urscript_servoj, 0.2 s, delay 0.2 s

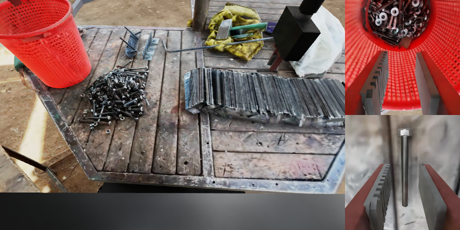R joints 26 82 -43 -49 -45 -82 -58, 576 -353 33, 1 0 -100, -100 7 -1, 21. L joints -69 79 88 -58 10 -90 44, 544 373 249, 19 -1 -98, 63 77 12, 20. Torso joints 132. Base. Head 0 57. Camera 109 0 417, 55 0 -84, 0 -100 1
servoj([0.4554, 1.4304, -0.7503, -0.8554, -0.7908, -1.4250, -1.0199]) # right
rq_move(180) # right
servoj([-1.2011, 1.3790, 1.5285, -1.0084, 0.1782, -1.5731, 0.7656]) # left
rq_move(183) # left
set_torso([0.132])
set_base([0.000, 0.000, 0.0000])
set_head([0.0000, 1.0013])

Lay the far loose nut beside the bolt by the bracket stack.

servoj([0.5340, 1.5175, -0.6502, -0.9179, -0.7579, -1.3815, -0.8536]) # right
rq_move(183) # right
rq_move(181) # left
set_base([0.000, 0.000, 0.0005])
set_head([0.0000, 0.9987])
